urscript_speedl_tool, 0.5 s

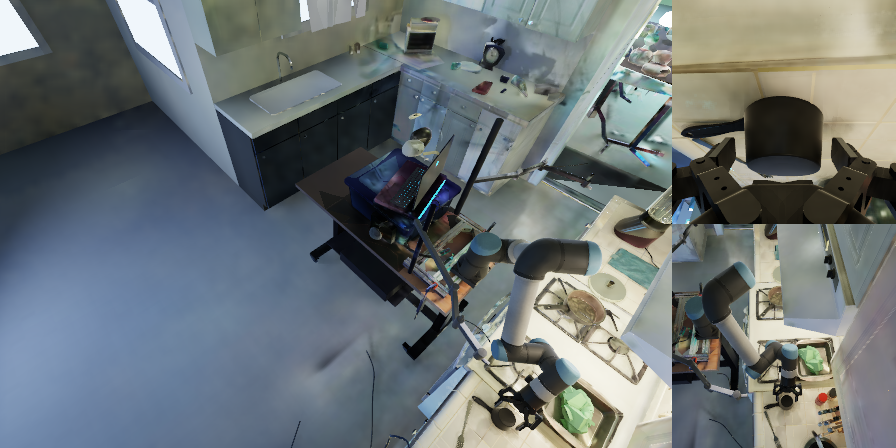R 630 1377 225, -54 76 -36, 60 5 -80, 85. Camera 1412, 0 77 64, 100 0 0

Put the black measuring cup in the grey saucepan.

speedl(in_tool([0.000, 0.000, 0.004, 0.00, 0.00, 0.00]), a=5)
rq_move(121)
